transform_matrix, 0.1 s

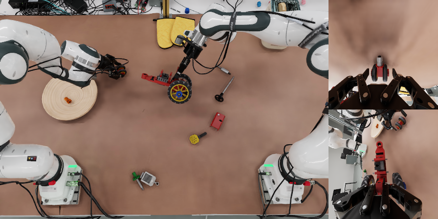R 434 -41 158, -57 50 -66, 68 -17 -71, 17. L 551 272 23, 16 -56 -81, 96 29 -1, 78. Camera -84 15 1045, 36 1 -93, -1 -100 -1
right matrix: 0.467 0.680 -0.566 0.434 0.850 -0.167 0.500 -0.041 0.246 -0.714 -0.655 0.158; gripper: 0.017
left matrix: -0.238 0.957 0.164 0.551 0.777 0.289 -0.559 0.272 -0.583 -0.006 -0.813 0.023; gripper: 0.078

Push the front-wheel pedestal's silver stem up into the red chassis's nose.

right matrix: 0.466 0.680 -0.566 0.434 0.850 -0.167 0.500 -0.041 0.246 -0.714 -0.656 0.158; gripper: 0.000
left matrix: -0.231 0.958 0.168 0.552 0.782 0.286 -0.554 0.270 -0.579 0.003 -0.815 0.024
